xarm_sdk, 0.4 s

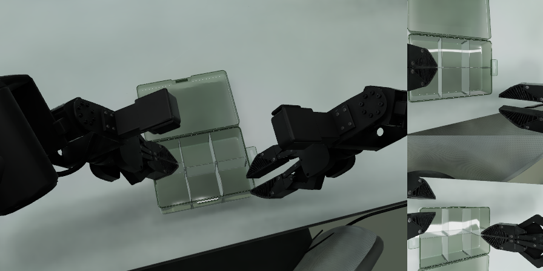R 357 -118 104, 2 58 -82, 100 -4 0, 21. L 418 10 81, -2 -50 -87, -100 4 -1, 1. Camera 149 19 845, 37 -9 -93, -24 -97 0
right.set_servo_cartesian([356.9, -117.8, 103.9, 180.0, -35.3, 87.8])
right.set_gripper_position(163)
left.set_servo_cartesian([417.7, 9.6, 81.1, -179.7, -30.0, -92.7])
left.set_gripper_position(10)

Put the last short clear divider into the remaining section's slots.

right.set_servo_cartesian([357.0, -117.5, 104.1, 180.0, -35.3, 87.8])
right.set_gripper_position(155)
left.set_servo_cartesian([416.9, 11.1, 51.9, -179.9, -29.9, -92.5])
left.set_gripper_position(0)
